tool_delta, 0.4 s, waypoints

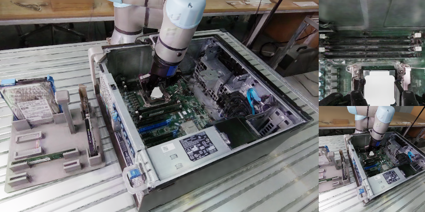R 56 445 456, -8 98 16, 91 0 42, 43. Camera 494, 12 74 66, 99 -16 0

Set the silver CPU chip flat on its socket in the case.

R498501507500500500460
